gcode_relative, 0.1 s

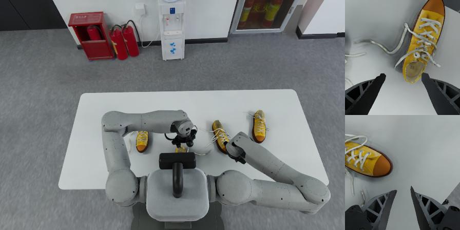R 232 -322 126, 10 -14 -99, -80 -60 0, 30. L 298 -55 141, -8 -10 -99, -47 88 -6, 64. Camera -129 1 1268, 49 2 -87, -1 -100 -2

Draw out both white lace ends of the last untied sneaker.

T1 G91 G1 X14.1 Y16.0 Z-0.2 A0.0 B0.0 C2.1 S29.5
T2 G91 G1 X22.0 Y-9.4 Z-1.9 A-2.0 B2.2 C7.6 S49.6
